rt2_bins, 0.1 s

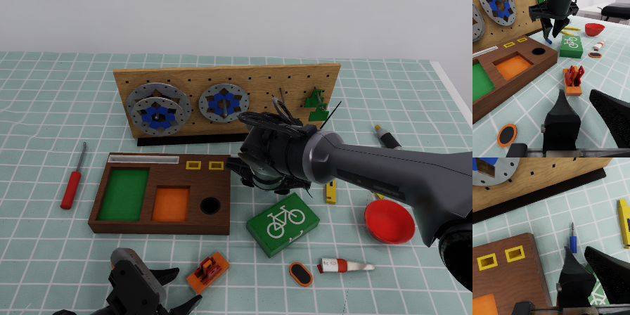R 398 -42 38, 43 -11 -90, -27 -96 -1, 31. L 196 99 32, 59 -61 -53, -72 -69 -1, 48. Camera 34 32 551, 63 -2 -78, 0 -100 3

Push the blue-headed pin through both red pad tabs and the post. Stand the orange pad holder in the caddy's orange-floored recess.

0 128 128 128 128 128 127 176 128 128 128 128 128 128 131
